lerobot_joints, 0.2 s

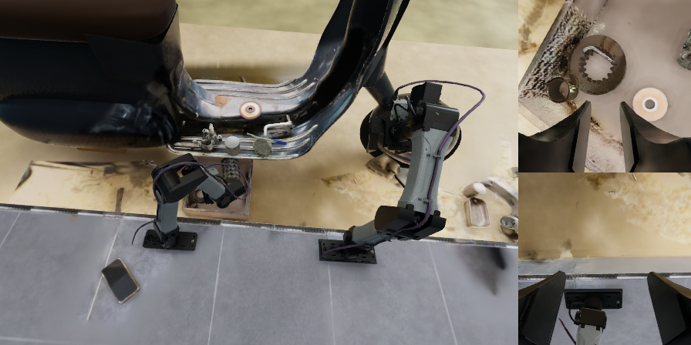R joints -12 85 109 -88 -5 -10, 267 -388 231, 45 -1 -89, -1 -100 1, 87. L joints -50 112 38 -18 -54 -79, 237 241 -138, 60 54 -59, 54 -82 -20, 30. Camera -197 -7 866, 49 2 -87, 6 -100 1
{"right_j1.pos": -12.0, "right_j2.pos": 84.7, "right_j3.pos": 109.0, "right_j4.pos": -87.9, "right_j5.pos": -4.9, "right_j6.pos": -10.2, "right_grip.pos": 100, "left_j1.pos": -49.6, "left_j2.pos": 112.2, "left_j3.pos": 38.2, "left_j4.pos": -18.5, "left_j5.pos": -53.8, "left_j6.pos": -78.7, "left_grip.pos": 34}

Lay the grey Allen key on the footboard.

{"right_j1.pos": -12.0, "right_j2.pos": 84.7, "right_j3.pos": 109.0, "right_j4.pos": -87.9, "right_j5.pos": -4.9, "right_j6.pos": -10.2, "right_grip.pos": 100, "left_j1.pos": -45.6, "left_j2.pos": 119.5, "left_j3.pos": 48.0, "left_j4.pos": -34.9, "left_j5.pos": -54.2, "left_j6.pos": -102.3, "left_grip.pos": 29}
